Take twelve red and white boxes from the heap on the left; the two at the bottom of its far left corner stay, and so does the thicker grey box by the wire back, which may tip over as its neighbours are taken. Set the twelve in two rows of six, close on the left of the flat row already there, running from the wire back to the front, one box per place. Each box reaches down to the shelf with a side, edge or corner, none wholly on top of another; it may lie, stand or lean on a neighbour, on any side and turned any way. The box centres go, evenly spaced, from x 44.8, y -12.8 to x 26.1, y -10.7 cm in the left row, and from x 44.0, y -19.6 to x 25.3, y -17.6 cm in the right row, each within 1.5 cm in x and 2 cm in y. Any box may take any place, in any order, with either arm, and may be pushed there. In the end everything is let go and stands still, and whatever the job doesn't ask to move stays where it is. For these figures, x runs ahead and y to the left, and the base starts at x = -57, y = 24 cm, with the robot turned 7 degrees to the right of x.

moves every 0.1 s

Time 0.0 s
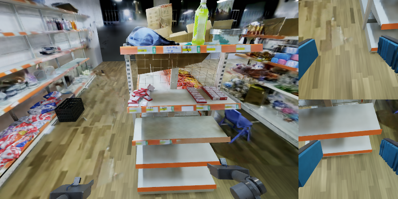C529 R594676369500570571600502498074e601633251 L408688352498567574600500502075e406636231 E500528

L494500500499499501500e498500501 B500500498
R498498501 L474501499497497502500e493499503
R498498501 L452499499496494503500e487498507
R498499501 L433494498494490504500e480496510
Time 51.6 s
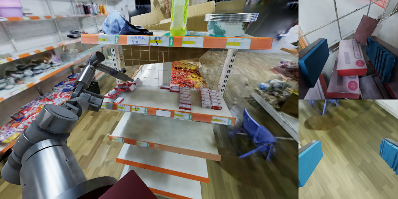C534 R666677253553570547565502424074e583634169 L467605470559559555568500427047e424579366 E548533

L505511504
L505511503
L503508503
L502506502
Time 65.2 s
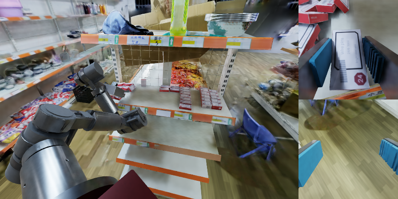C534 R666677253553570547565502424074e583634169 L459604418530566569591502458035e475601348 E548533

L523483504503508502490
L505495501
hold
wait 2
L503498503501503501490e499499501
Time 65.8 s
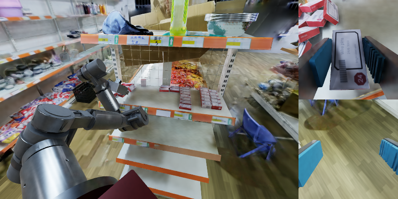C534 R666677253553570547565502424074e583634169 L464601419533565568588504453035e476599349 E548533

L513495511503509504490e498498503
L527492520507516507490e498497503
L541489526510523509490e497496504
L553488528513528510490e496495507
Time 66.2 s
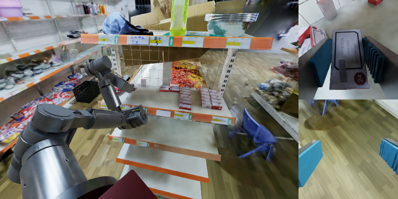C534 R666677253553570547565502424074e583634169 L478598428545562565570521432035e475598351 E548533

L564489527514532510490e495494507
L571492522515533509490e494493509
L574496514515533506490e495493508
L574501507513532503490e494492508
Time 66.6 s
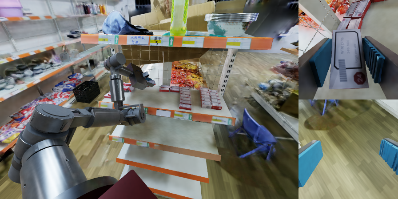C534 R666677253553570547565502424074e583634169 L509595437567556549525545414035e472595354 E548533

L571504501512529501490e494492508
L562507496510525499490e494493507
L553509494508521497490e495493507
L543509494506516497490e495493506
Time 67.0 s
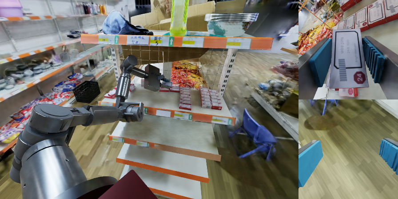C534 R666677253553570547565502424074e583634169 L535599436582549529495558418035e470592357 E548533

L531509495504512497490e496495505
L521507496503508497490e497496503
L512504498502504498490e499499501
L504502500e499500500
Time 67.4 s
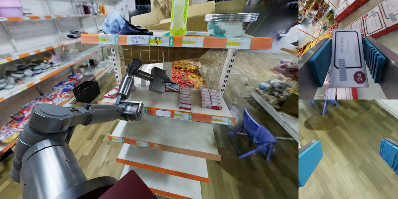C534 R666677253553570547565502424074e583634169 L543602435586545523489561422035e469590359 E548533

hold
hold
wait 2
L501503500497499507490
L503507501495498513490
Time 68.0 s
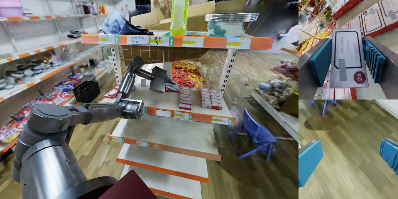C534 R666677253553570547565502424074e583634169 L543603435583551522485558420035e469587360 E548533

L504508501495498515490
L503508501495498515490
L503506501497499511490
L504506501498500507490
